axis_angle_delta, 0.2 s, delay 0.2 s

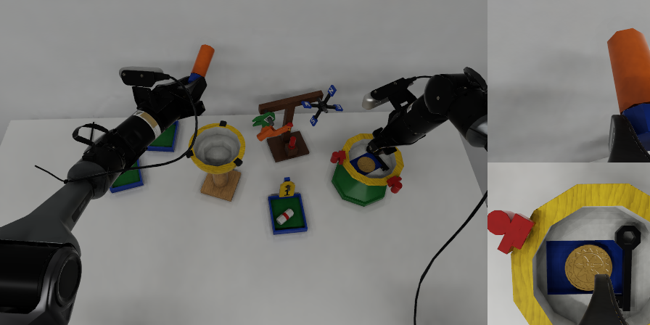R 432 -246 148, 22 9 -97, 43 -90 1, 43. L 520 141 253, 81 -56 -15, -49 -80 36, 27. Camera 18 67 782, 52 -2 -86, -4 -100 0

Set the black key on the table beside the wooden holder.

right position: 0.0 -0.4 -0.2; rotation: -0.55 0.71 -0.44 1.0; gripper: 4.4
left position: 0.3 0.0 -0.1; rotation: -0.88 0.16 0.45 0.6; gripper: 0.0
